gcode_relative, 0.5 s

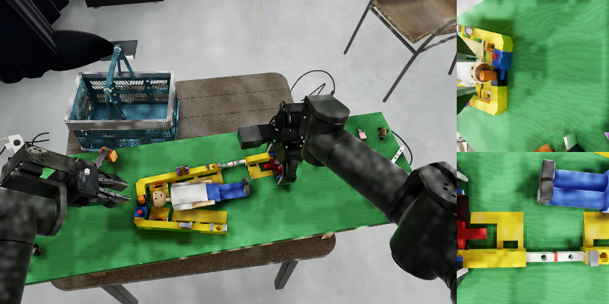R 583 -164 150, -1 17 -99, 100 7 0, 88. L 535 213 226, 5 -64 -77, 100 8 0, 27. Camera 143 37 937, 54 -9 -84, -17 -99 0

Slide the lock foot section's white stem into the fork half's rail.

T1 G91 G1 X-0.3 Y5.4 Z-0.3 A0.0 B0.0 C0.0 S47.0
T2 G91 G1 X0.0 Y0.0 Z0.0 A0.0 B0.0 C0.0 S28.2
